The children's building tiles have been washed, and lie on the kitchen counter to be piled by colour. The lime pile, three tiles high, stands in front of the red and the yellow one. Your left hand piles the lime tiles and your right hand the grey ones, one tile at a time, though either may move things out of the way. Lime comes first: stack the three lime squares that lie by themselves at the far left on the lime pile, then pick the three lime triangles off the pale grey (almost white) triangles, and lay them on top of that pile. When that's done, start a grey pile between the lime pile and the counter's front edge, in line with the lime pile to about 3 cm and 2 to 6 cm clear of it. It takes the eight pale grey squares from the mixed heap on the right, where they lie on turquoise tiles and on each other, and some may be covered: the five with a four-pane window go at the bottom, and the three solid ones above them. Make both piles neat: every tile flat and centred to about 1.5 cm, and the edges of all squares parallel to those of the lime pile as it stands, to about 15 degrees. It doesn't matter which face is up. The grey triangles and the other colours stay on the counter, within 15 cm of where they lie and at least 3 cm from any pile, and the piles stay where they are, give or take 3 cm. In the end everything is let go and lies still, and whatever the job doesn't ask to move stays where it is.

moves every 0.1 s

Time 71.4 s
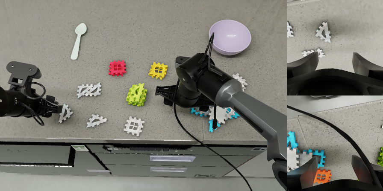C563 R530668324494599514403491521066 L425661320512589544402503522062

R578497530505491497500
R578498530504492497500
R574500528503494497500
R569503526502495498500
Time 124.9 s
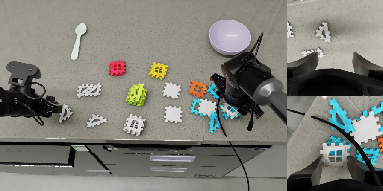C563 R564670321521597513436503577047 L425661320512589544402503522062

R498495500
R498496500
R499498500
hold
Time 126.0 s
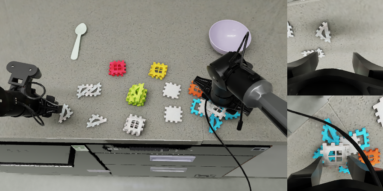C563 R551667321513598515417502556047 L425661320512589544402503522062

R443501489489441503490
R448502489490438503490
R452502489491437503490
R452501489494436504490
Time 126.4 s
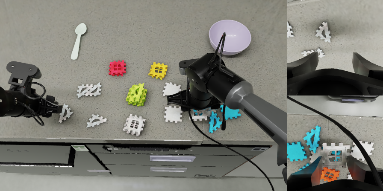C563 R534667321500600508400501490047 L425661320512589544402503522062

R452501490495436504490
R449500490498436505490
R446499490499436506490
R437498488501438507490
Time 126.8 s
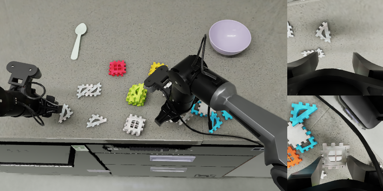C563 R517666319493600501432496427047 L425661320512589544402503522062

R428497486502441507490
R423497484503459508490
R421497483503477508490
R437505485501491506490
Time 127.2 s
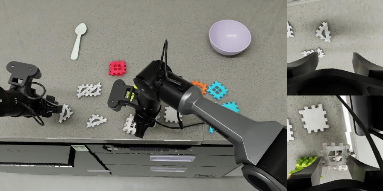C563 R493667317487599499472496404047 L425661320512589544402503522062

R453513488499497503490
R473516491498500502490
R485513495498502502490
R491505497499502503490
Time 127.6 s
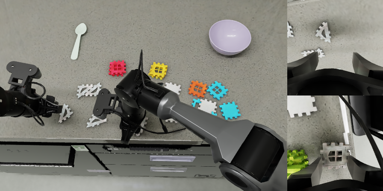C563 R486673315490599497474494404047 L425661320512589544402503522062

R491499497500501504490
R491496497500501504490
R491496497500501504490
R491496497500501504490
R491496497500501504490
R492497497500501504490
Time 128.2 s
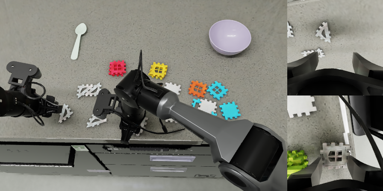C563 R486673315489599497473494404047 L425661320512589544402503522062

R493497498500501504490
R495497498
R498498498
R500499499
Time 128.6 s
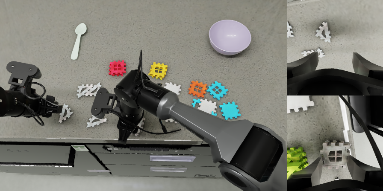C563 R484673315486599497473493404047 L425661320512589544402503522062

hold
R501499499
hold
R501499500500500499520
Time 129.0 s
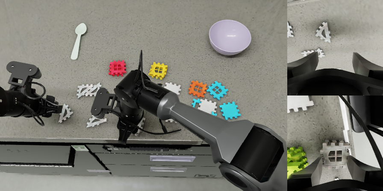C563 R484673315486599497473493404048 L425661320512589544402503522062

R501500500500500499520
R501500500500500499516
hold
hold
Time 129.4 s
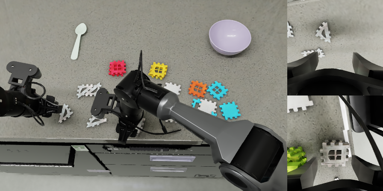C563 R484673315486599497472493404065 L425661320512589544402503522062

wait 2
R500492500501500501500
R500484501502499502500
R510477504502505503500
R519472507503510504500
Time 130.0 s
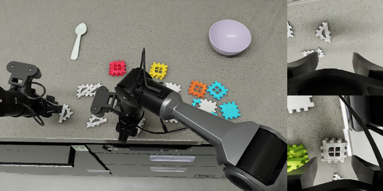C563 R485668314484599499471494404065 L425661320512589544402503522062

R532481511500531503500
R544493515496550501500
R547503518494563500500
R546506518494568500500
